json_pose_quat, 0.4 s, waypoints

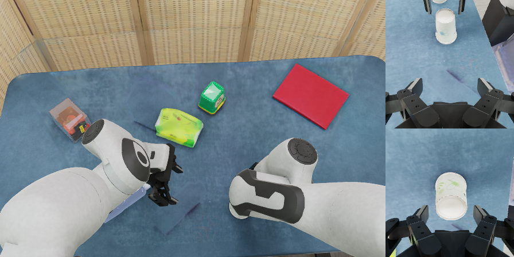R 323 -120 109, 4 24 -97, -98 17 0, 70. L 344 80 152, -10 -53 -84, -99 17 0, 85. Camera -21 49 1121, 49 -2 -87, -4 -100 0
{"right": {"position": [0.323, -0.120, 0.109], "rotation": [0.093, -0.638, 0.760, 0.078], "gripper": 0.070}, "left": {"position": [0.344, 0.080, 0.152], "rotation": [0.217, 0.619, -0.733, 0.180], "gripper": 0.085}}

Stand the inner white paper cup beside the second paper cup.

{"right": {"position": [0.324, -0.120, 0.077], "rotation": [0.091, -0.638, 0.761, 0.077], "gripper": 0.051}, "left": {"rotation": [0.217, 0.618, -0.734, 0.180]}}
